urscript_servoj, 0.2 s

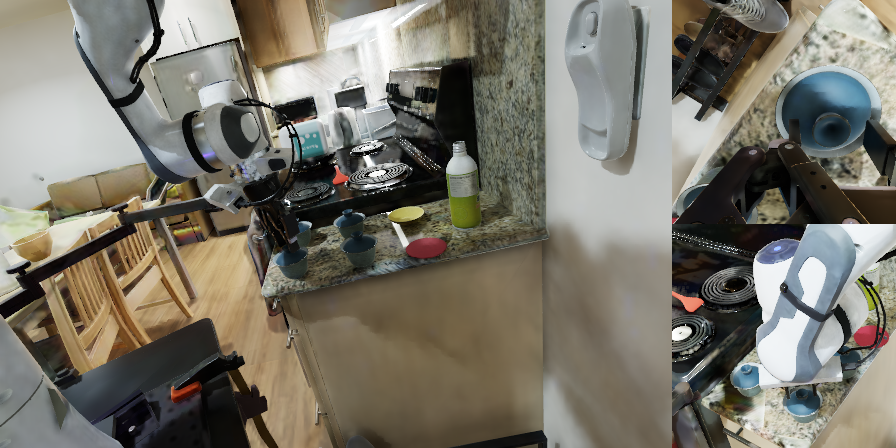R joints 21 19 15 -138 -24 160 46, 405 313 78, 9 2 -100, -16 99 0, 50. Camera 229 -386 393, 36 85 -38, 85 -47 -23
servoj([0.3592, 0.3302, 0.2638, -2.4093, -0.4168, 2.7898, 0.8059])
rq_move(110)

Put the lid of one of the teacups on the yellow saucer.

servoj([0.3622, 0.3284, 0.2594, -2.4212, -0.4244, 2.8018, 0.8144])
